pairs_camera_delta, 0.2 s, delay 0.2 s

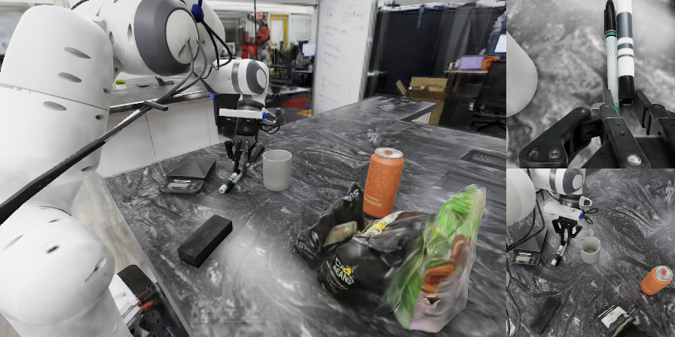R -41 4 803, -17 98 -7, -94 -14 32, 26. Camera 385, -4 -89 -45

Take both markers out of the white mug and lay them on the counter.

position x=+0 y=-3 z=-2 rotation rx=-0.7 ry=+0.0 rz=-0.2 grip=-26
